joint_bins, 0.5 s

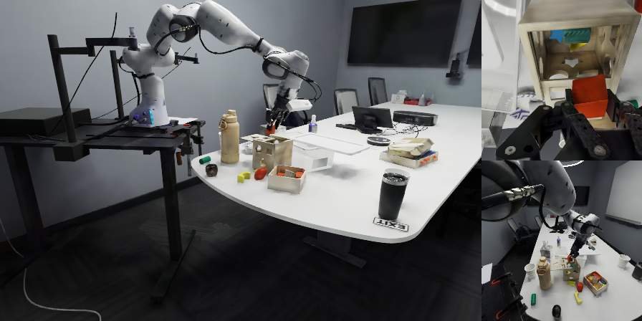R joints -41 54 35 -83 -17 108 -142, 608 -109 202, -31 26 -91, -68 -73 2, 42. Camera 612 -1441 490, -11 94 -32, 99 11 0

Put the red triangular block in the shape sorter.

131 137 126 133 124 131 126 5
